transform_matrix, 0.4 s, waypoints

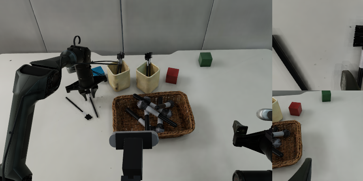R 108 -320 288, 86 -4 -51, -8 -100 -5, 101. L 451 179 24, -2 0 -100, 36 -93 0, 26. Camera -240 -1 834, 66 -2 -75, -3 -100 0
right matrix: 0.501 -0.075 0.862 0.108 -0.080 -0.996 -0.040 -0.320 0.862 -0.049 -0.505 0.288; gripper: 0.101
left matrix: 0.932 0.363 -0.018 0.451 0.363 -0.932 -0.004 0.179 -0.018 -0.003 -1.000 0.024; gripper: 0.026

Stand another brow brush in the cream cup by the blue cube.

left matrix: 0.932 0.362 -0.003 0.451 0.362 -0.932 -0.011 0.179 -0.006 0.009 -1.000 0.009; gripper: 0.025
